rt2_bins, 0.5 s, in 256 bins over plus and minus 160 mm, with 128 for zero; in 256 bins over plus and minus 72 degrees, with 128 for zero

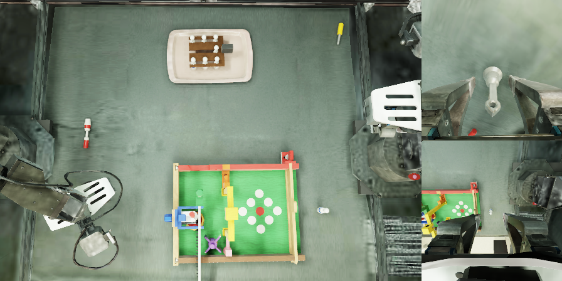R 3 -295 336, 0 0 -100, 0 -100 0, 35. L -108 262 24, 0 0 -100, -51 86 0, 44. Camera -116 -4 858, 18 -2 -98, 0 -100 2

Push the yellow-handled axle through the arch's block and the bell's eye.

0 194 162 83 133 114 112 75 135 116 218 117 132 125 30
